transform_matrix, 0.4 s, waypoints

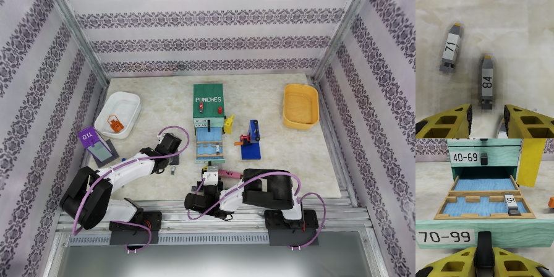R 200 9 62, 99 1 -16, 1 -100 0, 12. L 267 183 51, 51 1 -86, 2 -100 0, 28. Camera -162 3 957, 49 1 -87, -1 -100 -2
right matrix: 0.165 0.006 0.986 0.200 -0.001 -1.000 0.006 0.009 0.986 -0.002 -0.165 0.062; gripper: 0.012
left matrix: 0.857 0.022 0.515 0.267 0.018 -1.000 0.013 0.183 0.515 -0.001 -0.857 0.051; gripper: 0.028

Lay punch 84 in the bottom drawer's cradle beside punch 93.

right matrix: 0.178 0.014 0.984 0.195 0.001 -1.000 0.014 0.008 0.984 -0.002 -0.178 0.064; gripper: 0.000
left matrix: 0.858 -0.008 0.514 0.274 0.006 -1.000 -0.024 0.177 0.514 0.024 -0.858 0.040
